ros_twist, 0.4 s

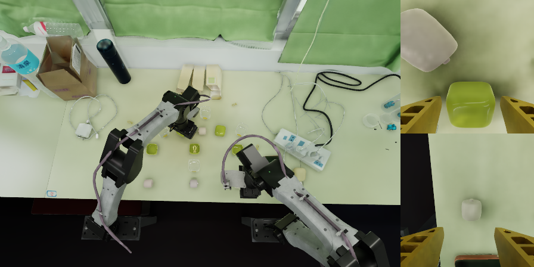R 160 -169 86, -1 19 -98, 100 0 -1, 53. L 386 63 17, -1 1 -100, -50 -86 0, 61. Camera 70 -26 903, 32 1 -95, 1 -100 -1

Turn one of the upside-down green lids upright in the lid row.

right_twist: {linear: {x: -0.003, y: -0.001, z: 0.006}, angular: {x: -0.02, y: 0.03, z: 0.00}}
right_gripper: {position: 0.052}
left_twist: {linear: {x: -0.001, y: 0.000, z: -0.001}, angular: {x: 0.00, y: 0.00, z: 0.00}}
left_gripper: {position: 0.062}
